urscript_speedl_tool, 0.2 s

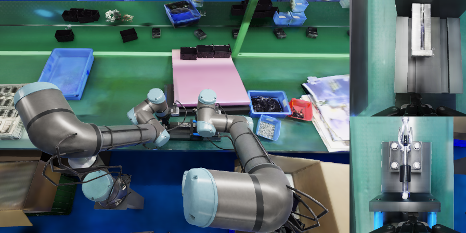R 136 948 453, 0 100 0, -1 0 -100, 0. L -49 989 491, 13 99 0, -1 0 -100, 0. Camera 1039, 0 87 49, 100 0 0

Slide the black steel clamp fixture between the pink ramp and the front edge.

speedl(in_tool([-0.019, 0.002, 0.008, 0.00, 0.00, 0.00]), a=5) # right
rq_move(255) # right
speedl(in_tool([-0.005, 0.000, 0.002, 0.00, 0.00, 0.00]), a=5) # left
rq_move(254) # left
